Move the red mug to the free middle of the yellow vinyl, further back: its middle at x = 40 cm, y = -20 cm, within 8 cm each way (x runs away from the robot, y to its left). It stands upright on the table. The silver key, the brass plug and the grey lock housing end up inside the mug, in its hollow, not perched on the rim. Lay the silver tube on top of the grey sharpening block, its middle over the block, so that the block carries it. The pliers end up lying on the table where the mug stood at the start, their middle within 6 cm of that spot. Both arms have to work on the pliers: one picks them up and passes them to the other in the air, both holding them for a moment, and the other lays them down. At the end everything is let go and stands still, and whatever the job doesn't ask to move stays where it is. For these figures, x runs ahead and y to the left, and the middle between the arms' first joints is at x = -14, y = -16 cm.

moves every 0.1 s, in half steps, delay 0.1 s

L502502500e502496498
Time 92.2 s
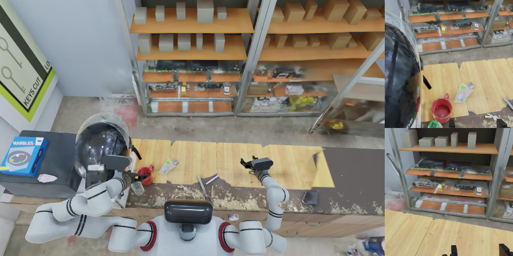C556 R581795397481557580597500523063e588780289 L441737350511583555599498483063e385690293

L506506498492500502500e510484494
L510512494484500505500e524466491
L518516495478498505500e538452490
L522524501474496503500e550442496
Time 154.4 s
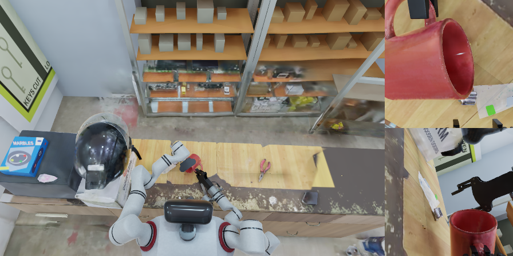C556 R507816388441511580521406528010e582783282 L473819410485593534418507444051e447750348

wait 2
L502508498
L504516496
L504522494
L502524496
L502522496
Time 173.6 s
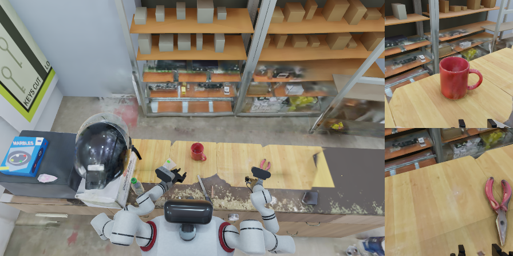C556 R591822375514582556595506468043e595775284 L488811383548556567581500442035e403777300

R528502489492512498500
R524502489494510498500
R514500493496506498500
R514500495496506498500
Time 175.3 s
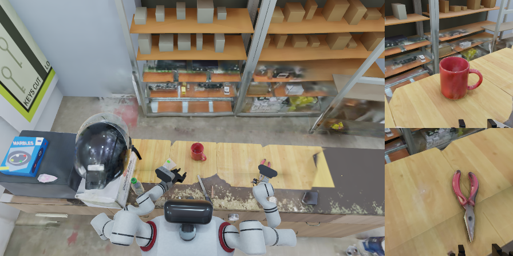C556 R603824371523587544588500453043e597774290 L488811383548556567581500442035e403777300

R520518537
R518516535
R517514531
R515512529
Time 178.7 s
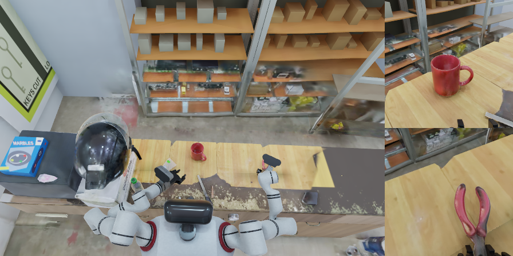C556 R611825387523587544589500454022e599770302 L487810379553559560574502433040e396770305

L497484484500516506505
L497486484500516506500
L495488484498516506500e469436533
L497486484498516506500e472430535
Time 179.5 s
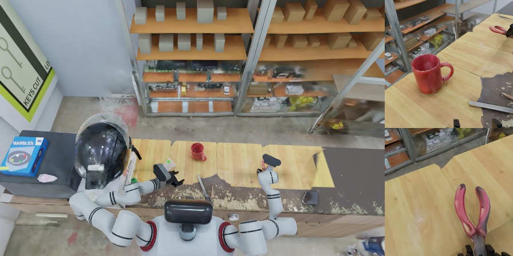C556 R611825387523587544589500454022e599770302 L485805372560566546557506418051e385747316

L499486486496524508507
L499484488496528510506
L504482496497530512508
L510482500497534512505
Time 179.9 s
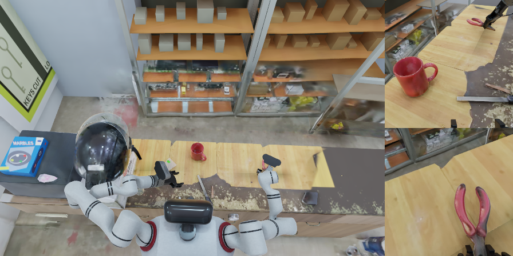C556 R611825387523587544589500454022e599770302 L485802369562571532539507408059e385730323

L514484507494530510500
L519488511492524508500
L520496507494522508500
L520498505496520506500
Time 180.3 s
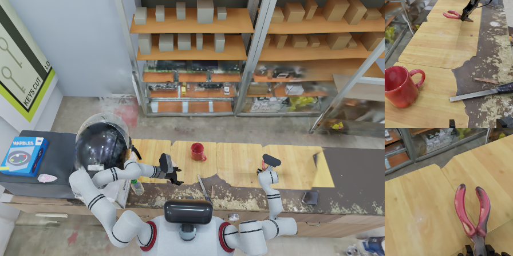C556 R611825387523587544589500454022e599770302 L487800371562577517518508402062e391722332

L518500507496518506500
L518500509496516506500
L518500509496516506500
L518500509496514504500
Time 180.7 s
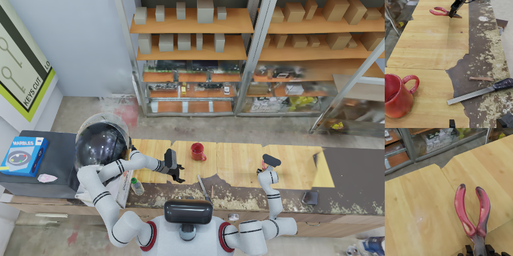C556 R611825387523587544589500454022e599770302 L490800374559580508505507400062e397724338

L518500509498514504500
L518500509498514504500
L519500511496514504500
L516502509496514504500
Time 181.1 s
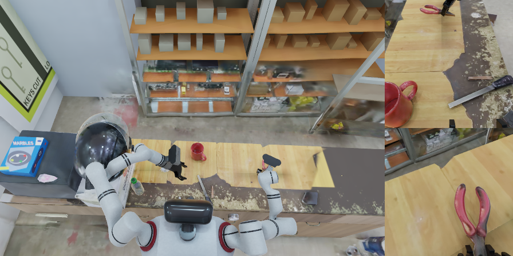C556 R611825387523587544589500454022e599770302 L493800377557582502496505400062e403725343

L512500501498508502500
L512500501498508502500
L510500506498510504500
L512500505498510504500
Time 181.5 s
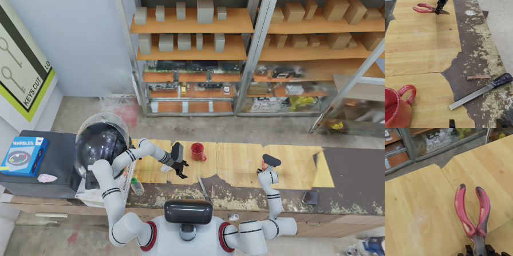C556 R611825387523587544589500454022e599770302 L494801379555583497489504401062e409726346

L512500501498510502500
L512500503498508502500
L510500504498508502500
L510500502498508502500
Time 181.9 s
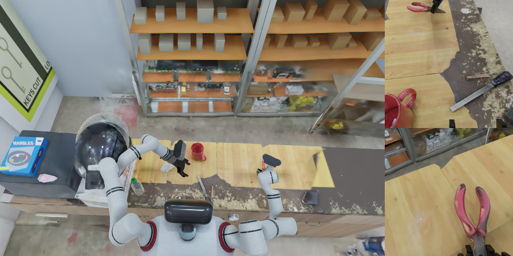C556 R611825387523587544589500454022e599770302 L496801381553585494484503401062e415727349

L510500500498506502500
L510500500500506502500
L508500502500506502500
L506502502498506502500
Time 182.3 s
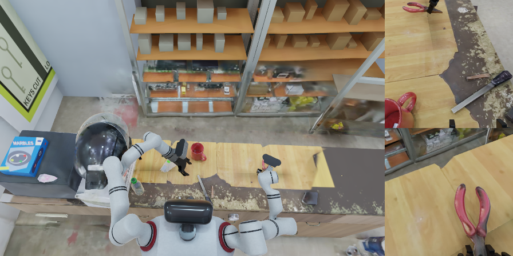C556 R611825387523587544589500454022e599770302 L497801382552585492480502402062e419727350

L506502502498506502500
L506500498
L508500498498506502500
L506500502498506502500
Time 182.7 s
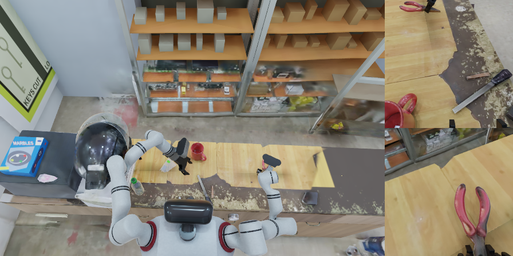C556 R611825387523587544589500454022e599770302 L498801383550586489477502403062e423727351

L510500500498506502500
L508500500500506502500
L508500500500508502500
L504502500
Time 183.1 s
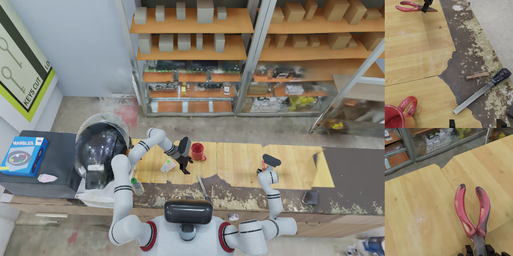C556 R611825387523587544589500454022e599770302 L499801384549586487473501404062e427727352

L506502498
L504500496
L502500496
hold
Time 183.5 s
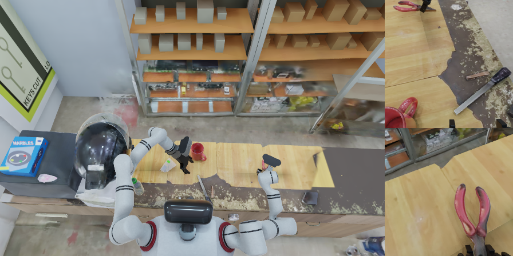C556 R611825387523587544589500454022e599770301 L499801385548587487472501404062e429727353

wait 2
R472496499500486500490
R444492498500472500490
R428494495500466500490
R432494493500466500490
R458496494500478500490
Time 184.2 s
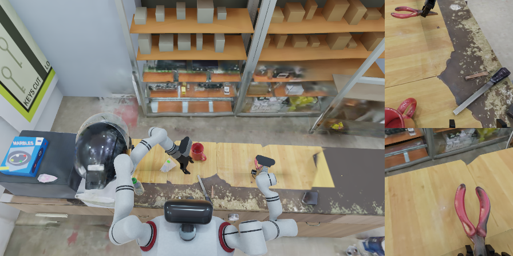C556 R600823387514586548596500472022e599770300 L500801384548587486472501404062e430727353

R458494496500478500490
R440494495498470500490
R452496498498478502490
R456494498500478500490
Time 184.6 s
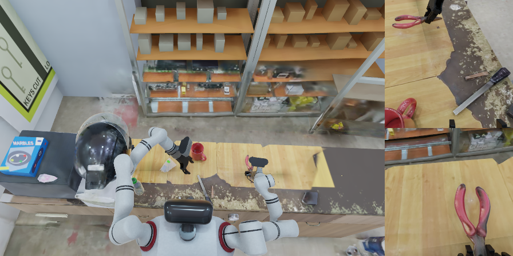C556 R589822386505587550599500490022e600769298 L500801384548587486472501404062e430727353

R442492497500468500490
R452496496500478502490
R456494498500480500490
R438492497500468498490
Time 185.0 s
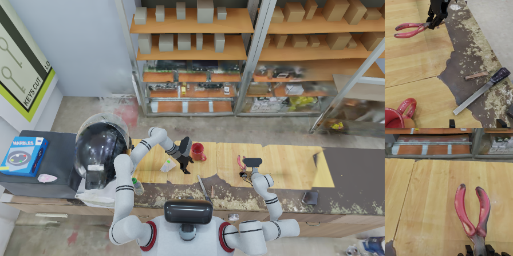C556 R580821385497587550600500507022e600768299 L500801384548587486472501404062e430727353

R452492498500476500490
R454492500500478502490
R440492497500470500490
R452494498500478502490
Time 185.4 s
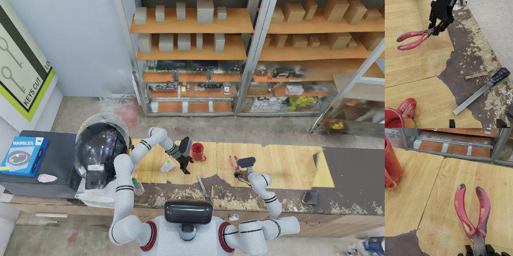C556 R571820385489587549597500523022e601767301 L500801384548587486472501404062e430727353

R454494498500478500490
R440492497500470500490
R450494496500476500490
R456494498500478500490
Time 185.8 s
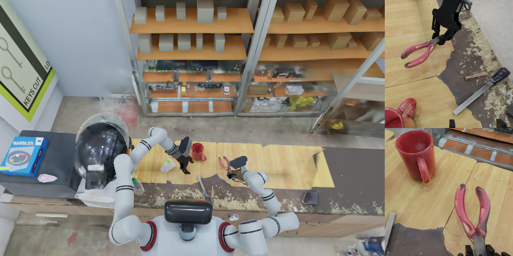C556 R558818384478587545590500543022e600766305 L500801384548587486472501404062e430727353

R442492497500470500490
R428490495498466502490e484498537
R432490497500466500490e480498539
R434490495500468500490
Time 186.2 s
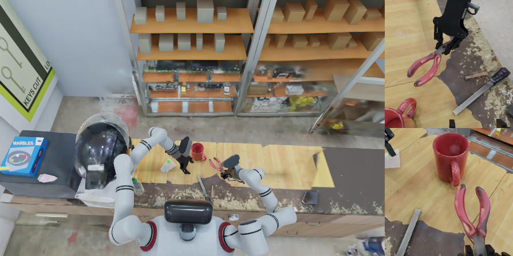C556 R548817384471587540581500559022e599765310 L500801384548587486472501404062e430727353

R436492495498470500490
R440494495498472502490
R442492495500474502490
R446492494500476500490
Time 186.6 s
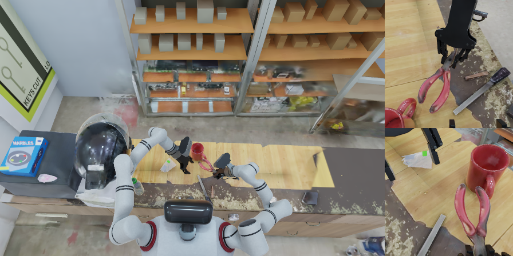C556 R536815383463587533566500575022e596764317 L500801384548587486472501404062e430727353

R448492496500476500490
R452494496498476500490
R454496494498478502490
R458496494500480502490
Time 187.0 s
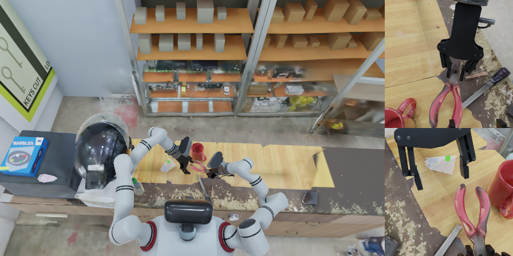C556 R525813382457587525550500586022e591762324 L500801384548587486472501404062e430727353

R462496496500482500490
R464494498498484500490
R466494495498486500490
R480498495500490500490
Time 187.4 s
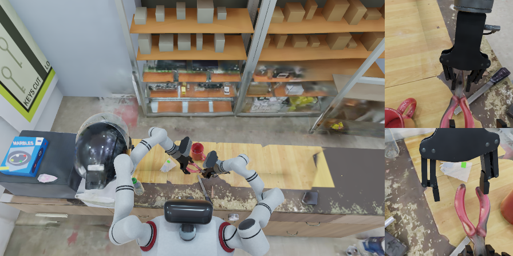C556 R518812382454587520540500592022e588760329 L500801384548587486472501404062e430727353

R484500495500492500490
R484500497498492500490
R480498495498490502490
R480498495500492502490
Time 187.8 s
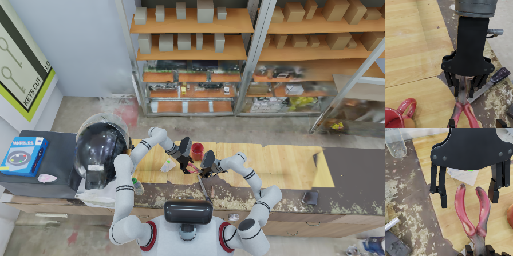C556 R515812382454587518535500594022e586759331 L500801384548587486472501404062e430727353

R482498495500492500490
R482498497500492500490
R486498497498494500490
R490500496
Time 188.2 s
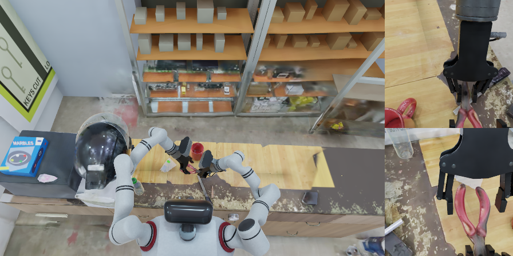C556 R512811381452587515530500595022e584759332 L500801384548587486472501404062e430727353

R494502496
R498502496
R498502496
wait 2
L504508500
L508514498
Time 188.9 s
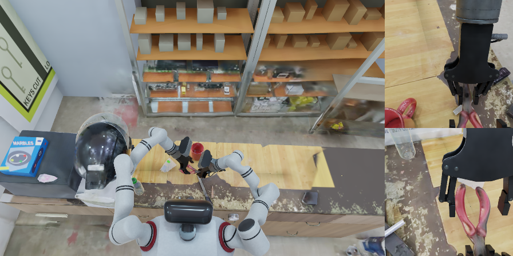C556 R511811381452587514529500596022e583759333 L500801384548587486471501404062e430727353

L508516500
L506518500
L504514500
L504512500
